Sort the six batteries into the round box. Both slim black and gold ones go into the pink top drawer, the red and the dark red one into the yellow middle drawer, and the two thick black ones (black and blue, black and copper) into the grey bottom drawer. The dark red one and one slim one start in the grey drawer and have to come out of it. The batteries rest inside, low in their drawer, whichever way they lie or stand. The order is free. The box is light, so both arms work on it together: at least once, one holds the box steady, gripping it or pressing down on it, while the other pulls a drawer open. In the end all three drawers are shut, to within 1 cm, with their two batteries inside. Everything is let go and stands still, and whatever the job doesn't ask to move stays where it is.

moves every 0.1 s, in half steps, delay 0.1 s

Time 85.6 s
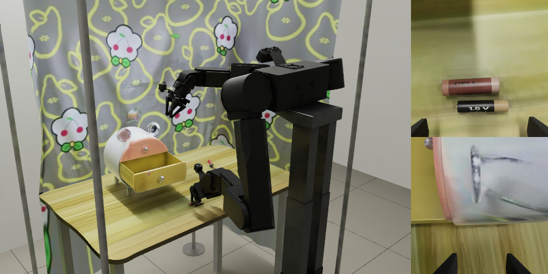C520 R460645710454585476450497587034e559600726 L494712649465579550583501556068e529673550

R463516519494530510500e496562483
R461518522493536512500e492572478
R466526537488546511500e495582472
R479538553485554508500e499590467
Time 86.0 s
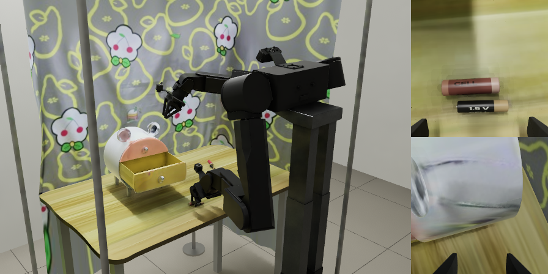C520 R454648719444582490474494596034e559611724 L494712649465579550583501556068e529673550

R496554567483560504500e502594460
R515570570480564502500e505598454
R535588574477570499500e510600448
R559608570477572496500e513598441
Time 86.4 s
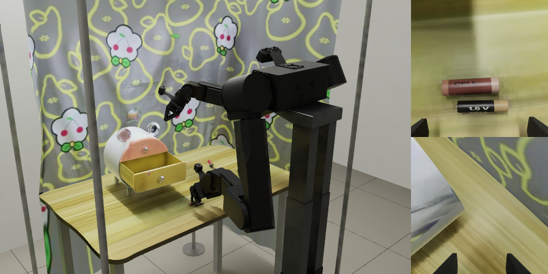C520 R456658737442580513520499598034e561629717 L494712649465579550583501556068e529673550

R580626560475570492500e516596435
R598638546473568488500e518590432
R607642528472568487500e517580430
R614638510474562484500e515570432
